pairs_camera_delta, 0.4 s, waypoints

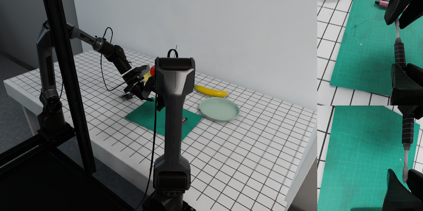R 14 -7 1046, -16 46 87, 37 -79 49, 24. L -68 -40 1080, 55 81 21, -42 49 -77, 13. Camera 668, 1 -83 -56

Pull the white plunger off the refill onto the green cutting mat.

R: position x=+1 y=-8 z=+0 rotation rx=+1.2 ry=-0.2 rz=+0.2 grip=+1 | L: position x=+0 y=+0 z=+0 rotation rx=-0.1 ry=-0.1 rz=+0.0 grip=-13
